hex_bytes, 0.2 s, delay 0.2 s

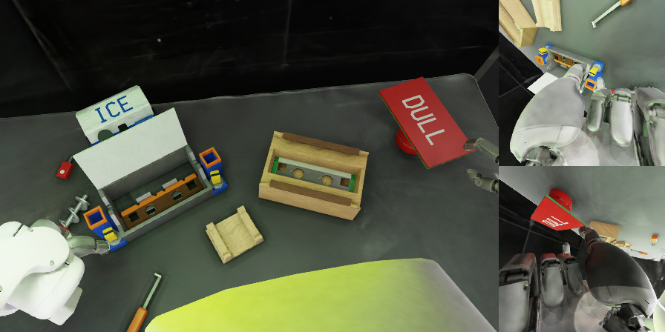R 409 647 331, -32 74 60, 25 67 -69, 37, tips -49 -71 200, -47 -117 200, -25 -78 96, -5 -80 91, 14 -87 81. L -265 666 170, 39 92 7, -91 37 18, 30, tips -47 75 196, -46 113 196, -26 76 99, -5 79 94, 13 84 83. Camera 784, 0 90 44, 100 0 0

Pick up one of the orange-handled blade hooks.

8008008008008008009928008008008008008008008008008008008008008008008DF80E86D8D37E5629A71800800800800800800800800800800800800800800800
